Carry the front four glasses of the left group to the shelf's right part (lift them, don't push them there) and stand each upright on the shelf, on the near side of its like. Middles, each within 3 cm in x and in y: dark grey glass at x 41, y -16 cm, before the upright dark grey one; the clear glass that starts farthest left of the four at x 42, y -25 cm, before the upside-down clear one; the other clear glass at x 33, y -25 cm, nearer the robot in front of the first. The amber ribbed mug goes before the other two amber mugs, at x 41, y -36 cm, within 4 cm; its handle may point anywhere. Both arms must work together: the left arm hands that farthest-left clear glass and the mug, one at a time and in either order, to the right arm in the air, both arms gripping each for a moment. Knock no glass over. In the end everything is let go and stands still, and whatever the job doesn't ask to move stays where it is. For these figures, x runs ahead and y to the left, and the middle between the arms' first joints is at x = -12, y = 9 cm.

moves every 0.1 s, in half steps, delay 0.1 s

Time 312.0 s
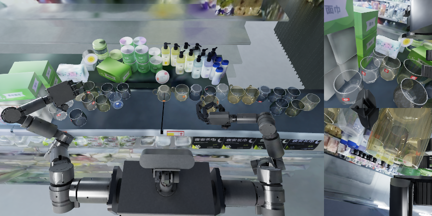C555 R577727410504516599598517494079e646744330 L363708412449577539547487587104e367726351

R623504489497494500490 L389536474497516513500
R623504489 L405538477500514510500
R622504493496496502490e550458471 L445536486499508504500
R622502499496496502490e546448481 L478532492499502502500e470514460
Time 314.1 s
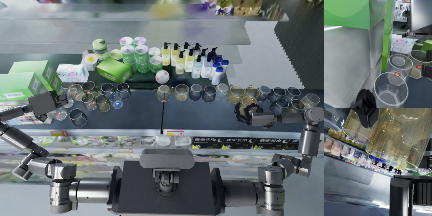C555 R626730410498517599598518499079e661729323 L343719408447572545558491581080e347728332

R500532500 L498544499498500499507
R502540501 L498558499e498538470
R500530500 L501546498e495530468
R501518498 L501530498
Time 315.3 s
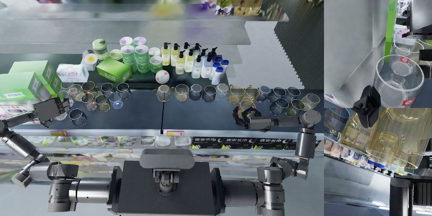C555 R626739411498517599598518499079e660732322 L341733408448573545557491581083e346735326

R500502500500500500540 L500500500500500500460
R500502500500500500540 L500500500500500500460
R500500500500500500540 L500498500500500500484
R500500500500500500506 L500500500500500500484
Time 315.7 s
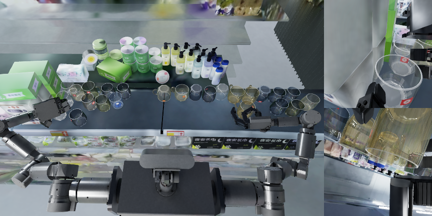C555 R626738411498516599598518499104e660732322 L341733408448573545558491581063e346735326

L500500500502500501484
hold
hold
hold
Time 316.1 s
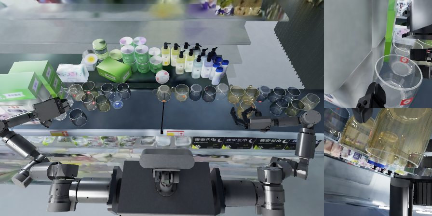C555 R626738410498516599598518499106e660734319 L342733408448573545558491581063e346734326

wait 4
R500496487500500500507 L500488500
R500492474500502500507 L501476498
R486486450499512502500 L515452491500498500490
R474482427497522503500 L528430484
R427486441499522502500 L543410478502494501490
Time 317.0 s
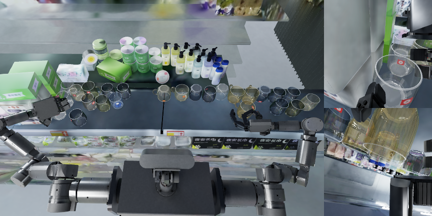C555 R621735399509517598597519488110e659741311 L346722405447574542556493583063e345731328

R385490461499522502500 L557398471502492501490
R369490487500510503500 L572404478503490503490e489468507
R363490510503496500500 L585410487503488503490e489462507
R367490521503494500500e500488551 L602436501503488503490
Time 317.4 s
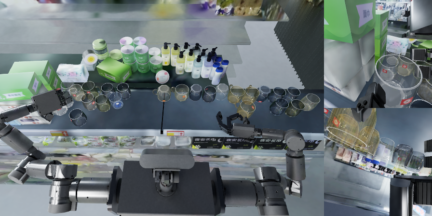C555 R596734397514519597596520482111e655747308 L361704401444574537549493587063e344725330

R366490520503492500500e497484564 L612454514505486504490
R367488518503492497500 L615472526503484503490
R366486520504494498500 L617484533503484503490
R363488520503492500500 L617486536503484503490
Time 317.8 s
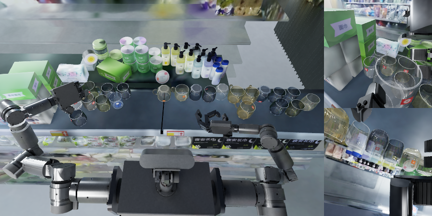C555 R566732401510519598597519487111e649746324 L387698406440574531538493592063e347717336

R364486521504492498500 L617484536503484503490
R364486521503494500500 L619486535503484503490
R360486517503492500500e408488572 L622484534506484502490
R361486516503498500500e398488562 L622486534503484503490
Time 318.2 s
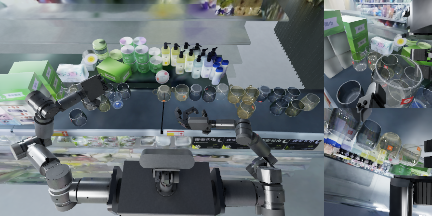C555 R537731405504518598598518492111e629747340 L412697413435573522525493596063e363710350

R364486516502504501500 L622484534503484503490e660496579
R362486511502510504500 L623486533504484501490e668502559
R362486509500516503500 L626490532501486498490
R358486506500520503500 L623490533500484500490
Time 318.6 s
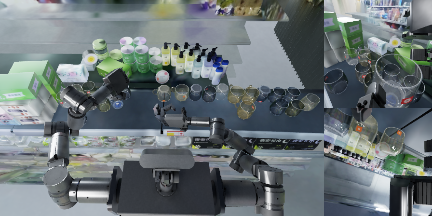C555 R507729409512519597597519484111e601746347 L438694421433572515513492599063e395708362

R358486506500522503500e323494464 L623490533502484501490e658492499
R378486504500518503500e344488454 L622508524502486501490e650508483
R395488502499516502500 L622530514500486500490
R429488502499512502500 L601558500502490501490
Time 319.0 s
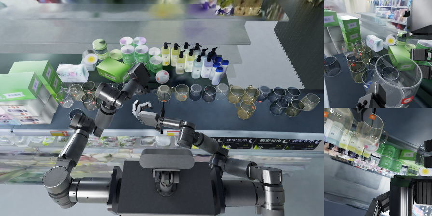C555 R479727410527520594593520469111e571743342 L467698426431572506500491600062e424710360

R460496501500506500500 L581584486502494501490e573562461
R480494499 L556578481e560572461
R496498499 L539574480
L523548488
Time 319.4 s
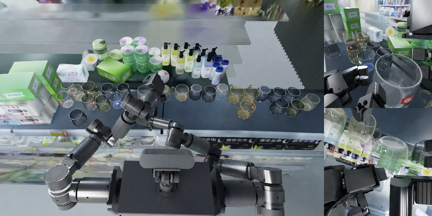C555 R475727410529520594592520467111e565740340 L477713424431572505497491600062e435718354

L511528493e526536475
L507512498e525526479
L504506498
hold
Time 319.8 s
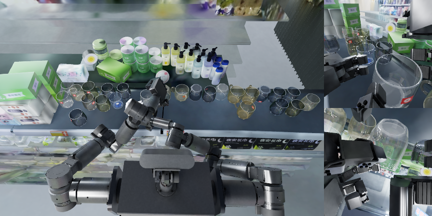C555 R475727410529520594592520467111e565740340 L479718422430572505498491600062e438723351

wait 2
R501498511
R505494522499500502500
R513492539
R515490551496500502500
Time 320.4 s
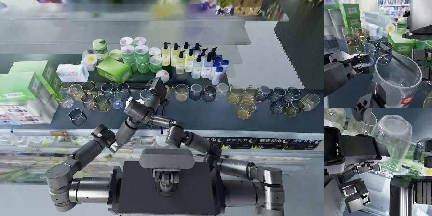C555 R476725416528521593592521467111e566737342 L479718422430572505498491600062e438723351

R511492540
R505494525
R501496511
hold
